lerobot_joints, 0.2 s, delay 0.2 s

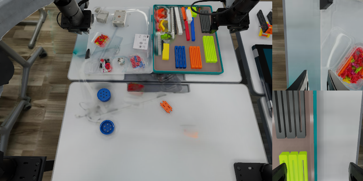R joints 9 140 126 -66 4 10, 515 -327 57, 20 -4 -98, -2 -100 3, 75. L joints -22 142 131 -66 -6 -21, 506 219 58, 25 2 -97, 1 -100 -2, 25. Camera 53 -5 553, 37 2 -93, 2 -100 -1
{"right_j1.pos": 9.3, "right_j2.pos": 139.8, "right_j3.pos": 126.4, "right_j4.pos": -65.5, "right_j5.pos": 4.0, "right_j6.pos": 9.7, "right_grip.pos": 77, "left_j1.pos": -21.8, "left_j2.pos": 142.5, "left_j3.pos": 131.5, "left_j4.pos": -65.7, "left_j5.pos": -6.4, "left_j6.pos": -21.4, "left_grip.pos": 25}

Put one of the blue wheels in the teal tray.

{"right_j1.pos": 15.9, "right_j2.pos": 124.6, "right_j3.pos": 109.5, "right_j4.pos": -57.8, "right_j5.pos": 0.9, "right_j6.pos": 6.4, "right_grip.pos": 85, "left_j1.pos": -20.4, "left_j2.pos": 125.9, "left_j3.pos": 117.0, "left_j4.pos": -64.3, "left_j5.pos": -6.5, "left_j6.pos": -20.3, "left_grip.pos": 26}
